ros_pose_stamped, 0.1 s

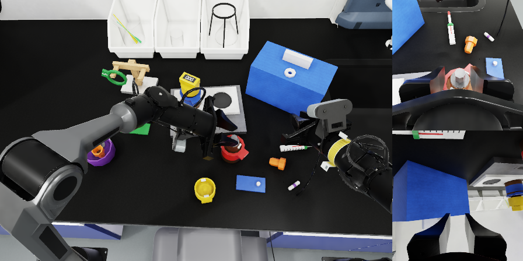R 340 -208 137, 82 31 -48, -30 95 9, 22. L 304 -46 108, 0 -79 -61, -100 1 -1, 37. Camera -9 4 697, 48 6 -87, 4 -100 -4
right_pose: {position: {x: 0.3398, y: -0.2081, z: 0.1372}, orientation: {x: -0.111, y: 0.853, z: 0.116, w: 0.497}}
right_gripper: {position: 0.0219}
left_pose: {position: {x: 0.3037, y: -0.0463, z: 0.1085}, orientation: {x: 0.629, y: -0.639, z: 0.316, w: 0.310}}
left_gripper: {position: 0.0366}

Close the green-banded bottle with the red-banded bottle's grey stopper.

right_pose: {position: {x: 0.3398, y: -0.2083, z: 0.1374}, orientation: {x: -0.110, y: 0.853, z: 0.115, w: 0.497}}
right_gripper: {position: 0.0221}
left_pose: {position: {x: 0.3014, y: -0.0461, z: 0.1057}, orientation: {x: 0.630, y: -0.639, z: 0.315, w: 0.309}}
left_gripper: {position: 0.0362}
